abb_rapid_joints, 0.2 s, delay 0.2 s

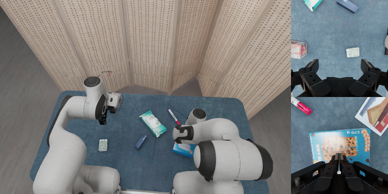R joints 2 -9 -4 -170 -2 160 -24, 325 -258 81, 0 0 -100, -37 -93 0, 2. L joints -1 -41 0 -153 0 113 45, 335 245 314, 3 1 -100, -100 3 -3, 85. Camera -122 -6 1217, 55 3 -83, 5 -100 0
T_ROB_R: MoveAbsJ [1.6,-9.5,-3.8,-169.5,-1.8,159.8,-23.6], vmax, fine, tool0;
T_ROB_R: g_MoveTo 1.9;
T_ROB_L: MoveAbsJ [-1.0,-41.2,-0.2,-152.8,0.4,112.9,45.4], vmax, fine, tool0;
T_ROB_L: g_MoveTo 85.0;

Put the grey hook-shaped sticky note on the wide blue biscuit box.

T_ROB_R: MoveAbsJ [1.7,-8.5,-3.7,-168.9,-1.5,160.3,-23.6], vmax, fine, tool0;
T_ROB_R: g_MoveTo 0.3;
